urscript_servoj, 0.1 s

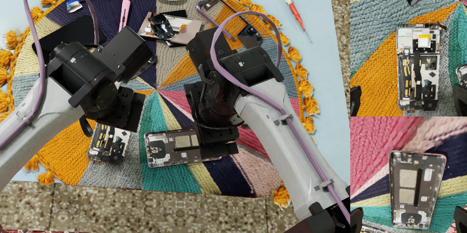R joints 21 102 99 -84 -2 102, 310 -183 73, 3 5 -100, -99 -16 -4, 90. L joints -44 126 135 -86 -7 -28, 344 2 88, 24 -8 -97, -26 -97 1, 90. Camera -1 -1 861, 39 -15 -91, -6 -99 14
servoj([0.3742, 1.7775, 1.7283, -1.4705, -0.0299, 1.7842]) # right
rq_move(0) # right
servoj([-0.7746, 2.1940, 2.3607, -1.5034, -0.1139, -0.4973]) # left
rq_move(0) # left

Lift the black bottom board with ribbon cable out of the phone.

servoj([0.3839, 1.8019, 1.7429, -1.4999, -0.0423, 1.8370]) # right
servoj([-0.7865, 2.2544, 2.4138, -1.5455, -0.1043, -0.5106]) # left
